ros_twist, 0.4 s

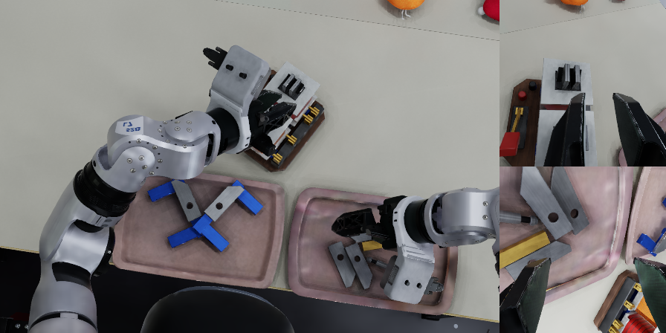R 234 -137 58, -6 54 -84, -2 84 54, 64. L 366 -17 131, 58 -59 -56, -49 -80 34, 21. Camera 84 -18 916, 24 3 -97, 14 -99 0

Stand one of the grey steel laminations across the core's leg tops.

right_twist: {linear: {x: -0.005, y: -0.022, z: -0.001}, angular: {x: -0.44, y: -0.48, z: 0.20}}
right_gripper: {position: 0.064}
left_twist: {linear: {x: 0.000, y: 0.000, z: 0.000}, angular: {x: 0.00, y: 0.00, z: 0.00}}
left_gripper: {position: 0.020}
